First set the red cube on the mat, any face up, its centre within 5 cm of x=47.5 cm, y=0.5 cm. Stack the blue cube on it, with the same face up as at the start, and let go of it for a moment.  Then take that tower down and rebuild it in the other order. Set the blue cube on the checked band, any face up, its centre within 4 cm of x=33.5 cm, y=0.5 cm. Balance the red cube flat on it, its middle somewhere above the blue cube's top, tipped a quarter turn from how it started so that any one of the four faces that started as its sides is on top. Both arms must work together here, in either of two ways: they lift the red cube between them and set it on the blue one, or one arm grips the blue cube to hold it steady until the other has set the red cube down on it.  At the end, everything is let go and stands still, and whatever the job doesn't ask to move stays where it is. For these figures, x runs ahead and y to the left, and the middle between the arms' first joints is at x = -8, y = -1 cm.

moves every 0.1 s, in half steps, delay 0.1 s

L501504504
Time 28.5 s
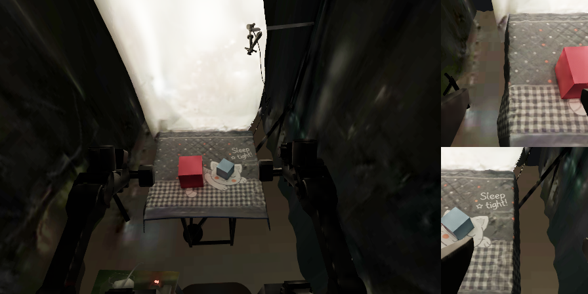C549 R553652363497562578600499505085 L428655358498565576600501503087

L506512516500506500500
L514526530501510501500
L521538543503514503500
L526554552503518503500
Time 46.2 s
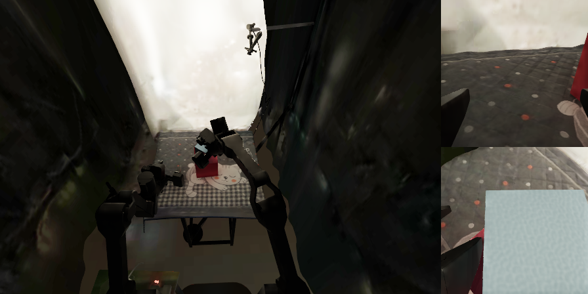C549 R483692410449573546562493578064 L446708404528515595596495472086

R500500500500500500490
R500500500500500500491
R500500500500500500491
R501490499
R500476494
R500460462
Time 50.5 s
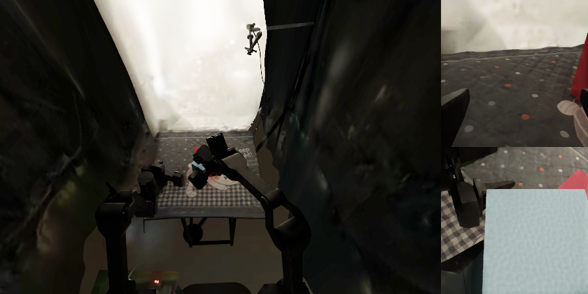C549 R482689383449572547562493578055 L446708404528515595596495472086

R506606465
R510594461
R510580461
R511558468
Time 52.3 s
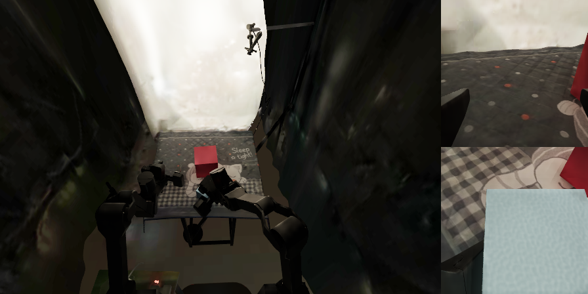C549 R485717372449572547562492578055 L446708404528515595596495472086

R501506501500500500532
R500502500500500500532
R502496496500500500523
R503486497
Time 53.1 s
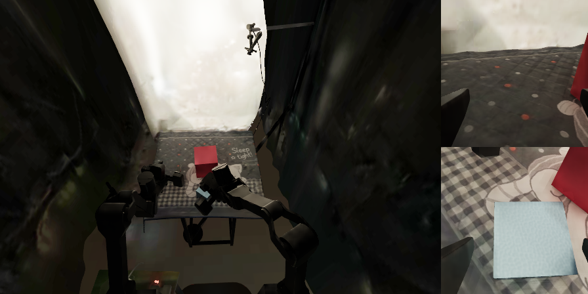C549 R488707370449572547562493578085 L446708404528515595596495472086

R585448498499508499500
R584446497500506500500
R582448495500506500500
R582446498
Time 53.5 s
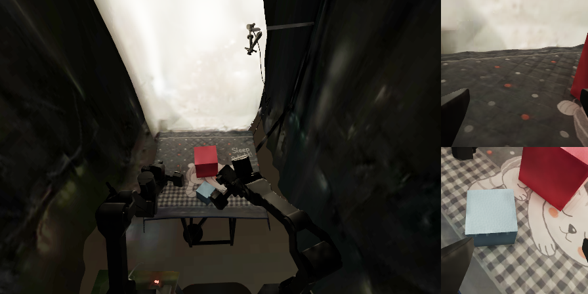C549 R504695369451572550566493575085 L446708404528515595596495472086

R548468496
R514486498
R496500498
hold
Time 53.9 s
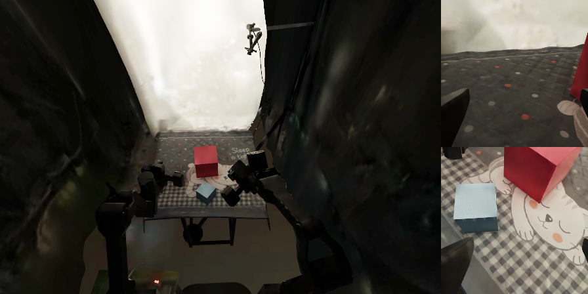C549 R512689369452572550566493574085 L446708404528515595596495472086

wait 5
R500500503500502500500
R498504513501504501500
R497506527504506504500
R495510542507506507500
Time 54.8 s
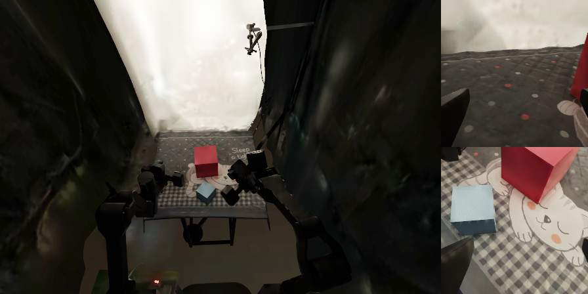C549 R512690371452571552568493573085 L446708404528515595596495472086

R495512554509508510500
R493516561512510513500
R493518566514510515500
R496522569514512515500
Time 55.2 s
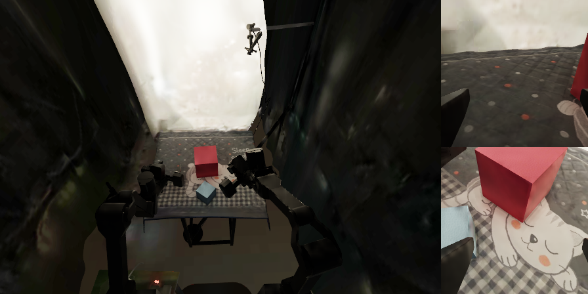C549 R511693382450563560573493568085 L446708404528515595596495472086

R497522571515512516500
R498522569518512519500
R501526567518512519500
R504528561518510519500
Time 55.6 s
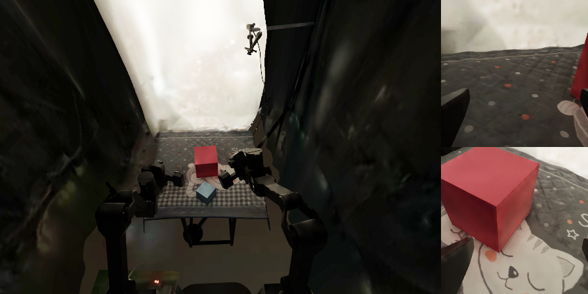C549 R511698396449550570579495561085 L446708404528515595596495472086

R506524554518510519500
R511524550518510519500
R510526540515508519500
R511524533516508518500
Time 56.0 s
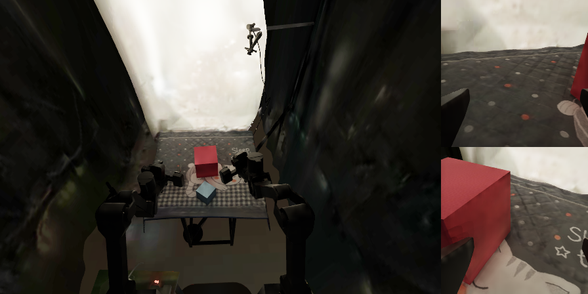C549 R512703407449534579584499554085 L446708404528515595596495472086

R512520527515506516500
R510518520514506515500
R511514515511504512500
R510514507509502510500
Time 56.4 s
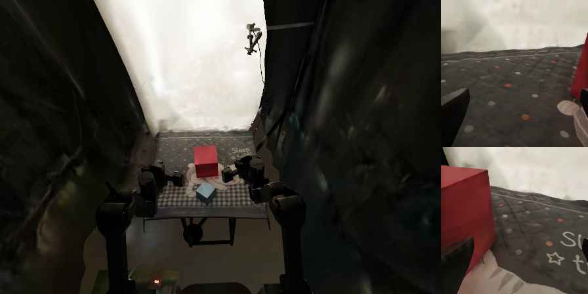C549 R514708412450521584586503551085 L446708404528515595596495472086

R507512505507502507500
R506508503
hold
hold
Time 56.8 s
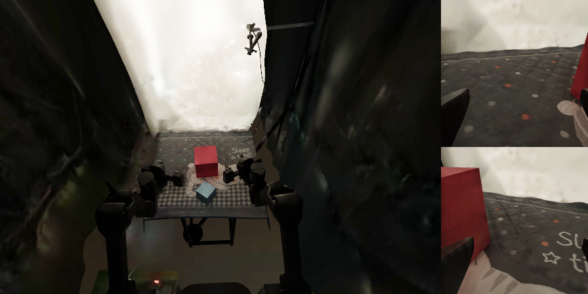C549 R515709413450515585587505550085 L446708404528515595596495472086

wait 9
R494502503 L513502505503502500500
R490500507503500500500 L522502509
R486500508 L528504513504500502500
R487500509504500502500 L526504514
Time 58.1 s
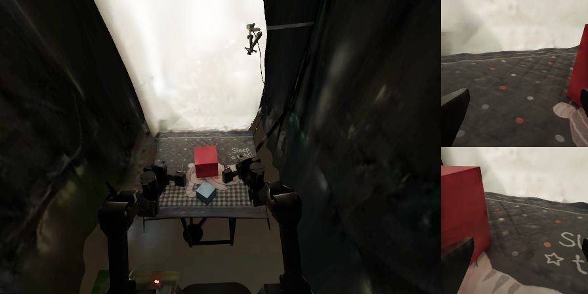C549 R514710413450515585587505550085 L449708406529514595596495472086

R486502508 L525502512
R488502508 L526504511503500500500
R488500508503500500500 L528504513
R488500508 L526504514503500500500
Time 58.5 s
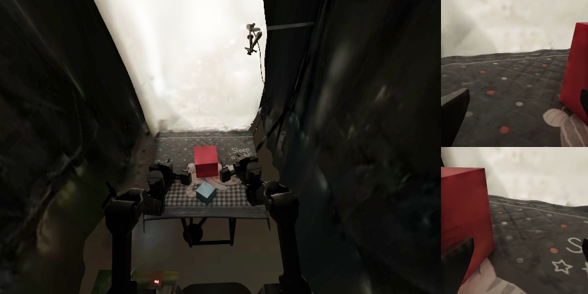C549 R511710415450513586586504550085 L454709408528512595596496472086

R486502508503500500500 L526504511503500500500
R487498509506500500500 L526508511503500500500
R481500503 L525504510
R475502499 L527500505
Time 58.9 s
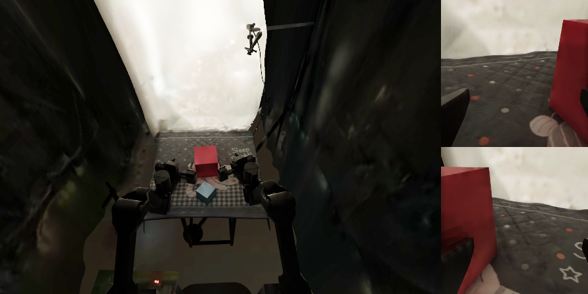C549 R509710416450510586586503550085 L459710410529511595596497471086

R475500499 L527500503
R483496499 L517500501
R487496498 L511496500
R488478487483498499500 L512480492485504498500
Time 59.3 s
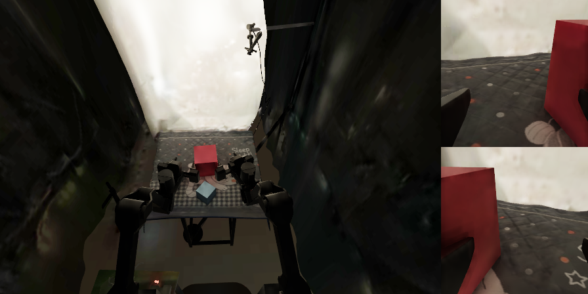C549 R507710417452510587588503548085 L461710412525510596597498475085

R490466480466500496500 L511466485466504496500
R490452471461500495500 L509454478461506495500
R492454467461500495500 L511456471461506495500
R493458463459498497500 L513458467461506495500
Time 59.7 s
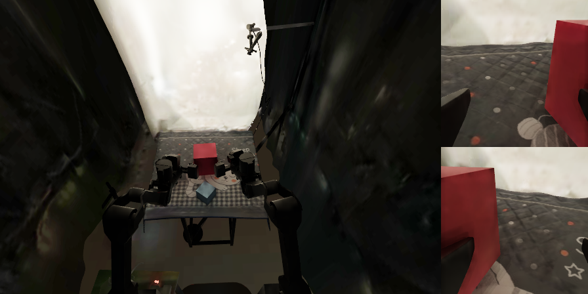C549 R507704414455530584589510544085 L461704409527530592596490475085

R490458460460498498500 L513460464461506495500
R493462457460500498500 L513462461459506494500
R492464453460500498500 L512464459461504495500
R494466452460500498500 L510470455461504495500
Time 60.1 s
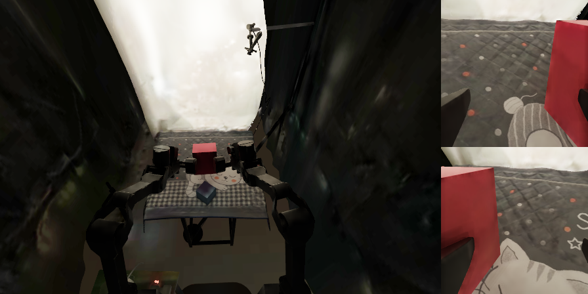C549 R508696406457554573590520538084 L461696402529554579596480478085

R491470449460500498500 L512472454461506495500
R492478456466498499500 L509480459466504496500
R493482463473498500500 L508486468473504497500
R492486467477498499500 L514488471478504496500
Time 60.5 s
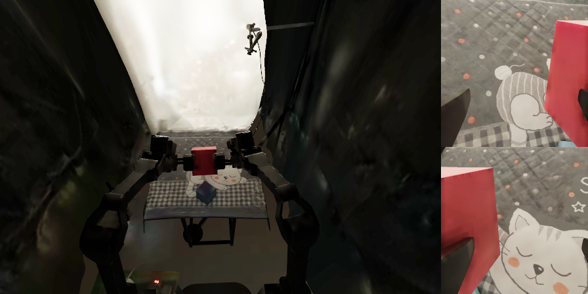C549 R508691398460571558591527531084 L461691394531571563595473483085

R491488476482500501500 L511490476483504496500
R491490473482498501500 L510492475480504496500
R491492470479498500500 L511494474478504496500
R493492466476498500500 L511492471475504496500
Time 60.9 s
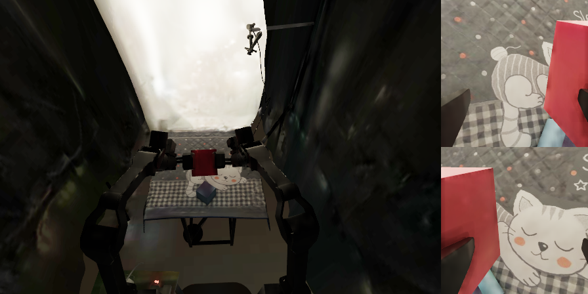C549 R509690393461579547592530526084 L462689389533579553594470487085

R491494476482500501500 L509496478483504496500
R490496474482500501500 L509498478482504498500
R491498470479498500500 L510500472479504498500
R492500464474498502500 L510498469475504496500
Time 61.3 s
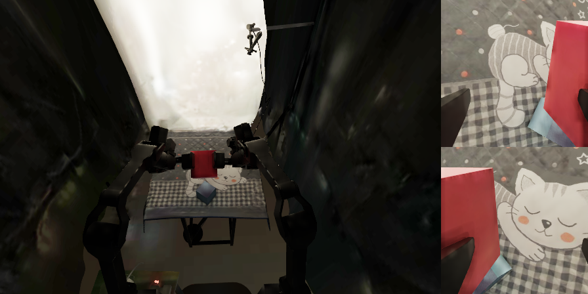C549 R509689387462585536592532520084 L462689385534585541594467490085

R491498476483498502500 L509500478483504496500
R491500478483500502500 L509502481483502496500
R491504476480498502500 L511504476479502498500
R493504471479498500500 L510506475478502496500
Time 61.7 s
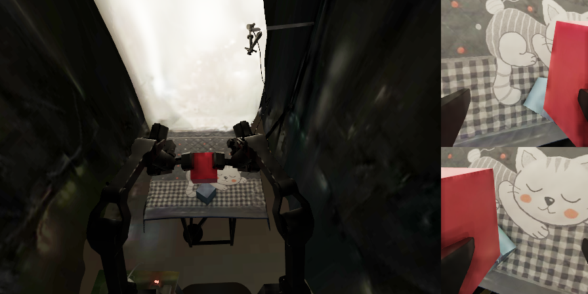C549 R509689383463590524593534515084 L462689380535589528594465494085

R493504477482498501500 L509504481483502496500
R491506481484498501500 L511508482485502498500
R492506483484498501500 L509506483485502498500
R492508483484498501500 L508508482485502498500
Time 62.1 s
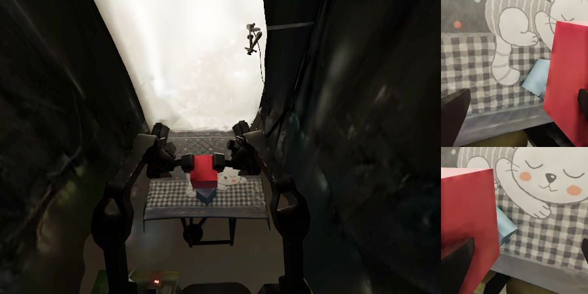C549 R509691379464592513593535511084 L462691376535592517593464499085

R491506484486498502500 L509508486486502497500
R492506486489498502500 L508508488489502497500
R493504487489500502500 L509504489489502497500
R492500491494500503500 L509502492493502498500
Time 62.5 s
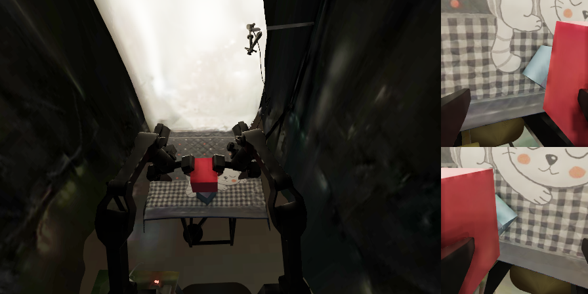C549 R509693376464593504593536507084 L463692374536593508593464502085

R495500494494498503500 L509502495494502497500
R490504493493498501500 L509506492494502497500
R492504491493498501500 L509506492493502498500
R492506491493498501500 L507508490490500498500
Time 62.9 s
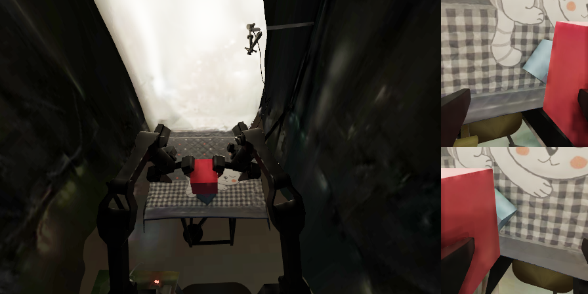C549 R509693375464593500593536505084 L463693373536593504593463504085

R493506493493498501500 L509506495492502497500
R492504494493498504500 L507506493493502498500
R493504493491500502500 L509504495494502497500
R492504491493498501500 L507506493494502497500
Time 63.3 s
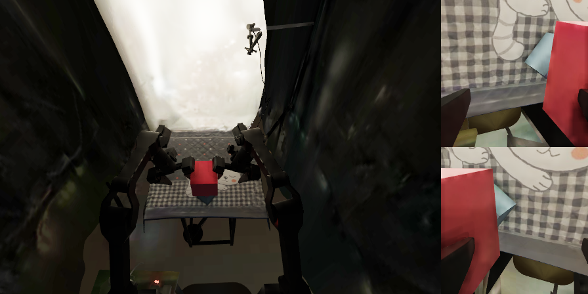C549 R509695373464593495593536503084 L463695371537593499593464506085

R492504491493498501500 L507506493493500498500
R492506491493498501500 L509506492492500497500
R493506493494500503500 L509506495493502498500
R492500494 L507502496
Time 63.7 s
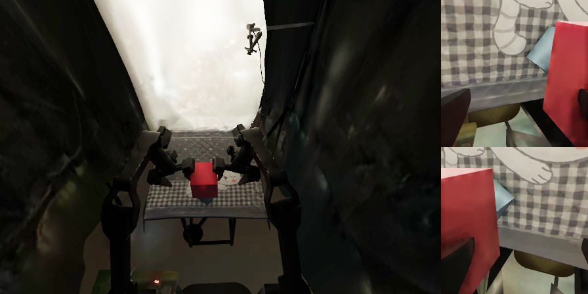C549 R510696372465593490593536501084 L463696370537593494593464508085

R492500497 L507500499
R492496500 L507498499
R492496500 L507498499
R492498497 L506500497
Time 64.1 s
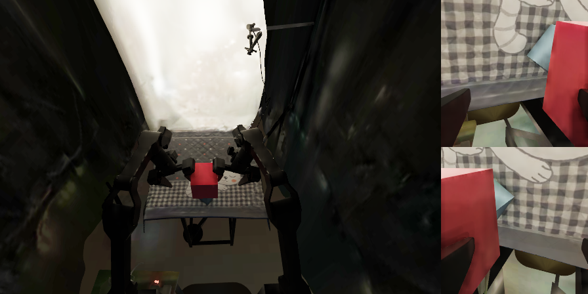C549 R510697372464593489593536501084 L463697370537593493593464508085

R492498497 L507498499
R493498498 L507498499
R493496498 L507500499
R493496498 L508498500
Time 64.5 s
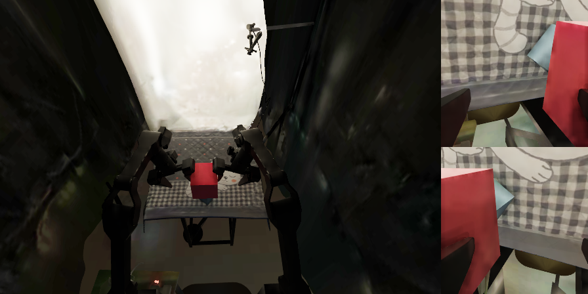C549 R510697372464593489593536501084 L463697370537593493593464508085

R490496498 L507498499
R493506498 L508506500
R493512498 L509514498
R492514497 L507514499
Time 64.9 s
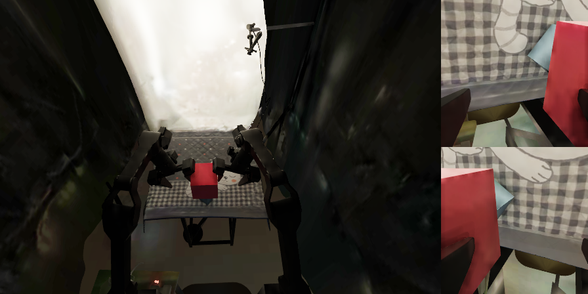C549 R510698372464593489593536501084 L463697370537593493593464508085

R492512497 L507512499
R492510497 L509508498
R492506497 L506508497
R492502497 L509504498
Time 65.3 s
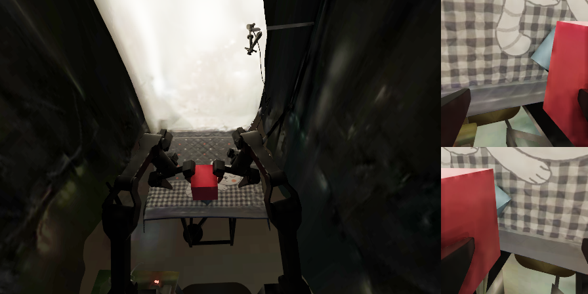C549 R509700372464593490593536501084 L463700370537593493593464508085

R492500497 L509502498
R504498499 L496498498
R516498499 L485498498
R516498499 L487500498
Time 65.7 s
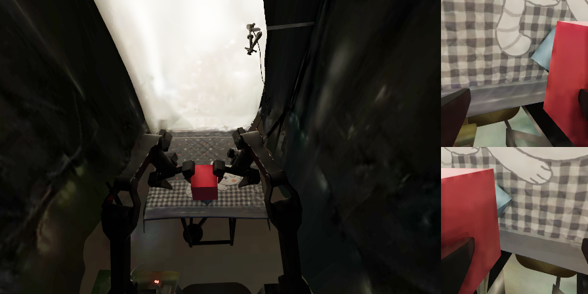C549 R510700372463592489593537501084 L463700370538592493592463508085

R530480500507498493500 L472482496507500505500
R545462502516500488500 L455462495515500511500
R559440500526500484500 L439440496526500517500
R567430499533500483500 L434432493530500521500
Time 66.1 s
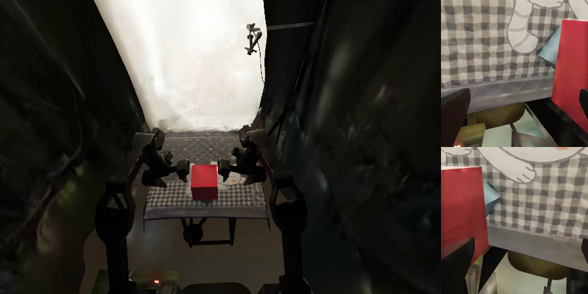C549 R516695372467594495594533504084 L456695369534594499594466505085

R541454498522500488500 L459456494521500514500
R514486498507500496500 L487486498507500505500
hold
hold
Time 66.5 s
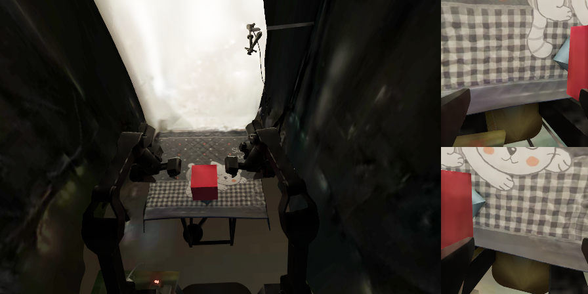C549 R523687372473596507596526509084 L449687368527596510596473501085

hold
hold
hold
hold
